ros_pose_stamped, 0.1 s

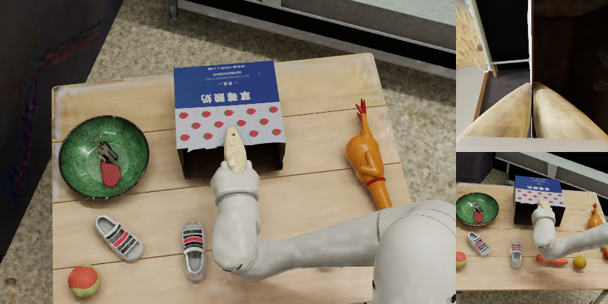R 703 -53 147, 98 -10 -15, -15 5 -99, 2. Camera 199 44 1253, 38 -7 -92, -18 -98 0
pose: {position: {x: 0.7027, y: -0.0528, z: 0.1467}, orientation: {x: -0.501, y: 0.571, z: -0.475, w: 0.445}}
gripper: {position: 0.0020}

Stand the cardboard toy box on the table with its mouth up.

pose: {position: {x: 0.7038, y: -0.0527, z: 0.1645}, orientation: {x: -0.499, y: 0.570, z: -0.477, w: 0.447}}
gripper: {position: 0.0000}
